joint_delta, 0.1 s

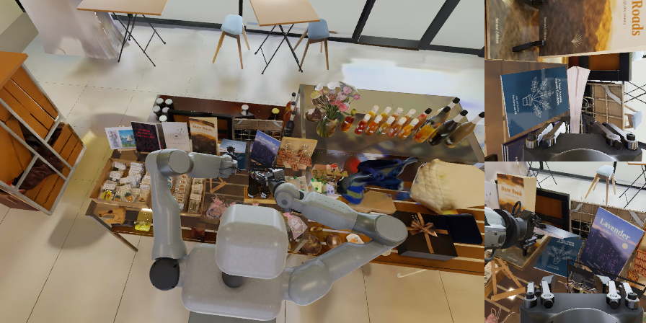R joints 45 31 -74 129 128 -22 52, 513 -75 304, 70 31 -65, 41 -91 0, 60. L joints 120 81 -56 -92 103 -27 16, 688 93 199, 77 -1 -64, 64 -1 77, 19. Camera -127 -16 1395, 53 3 -85, 10 -99 3

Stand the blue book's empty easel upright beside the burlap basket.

R531457514507541486533494 L573504492593532510475481
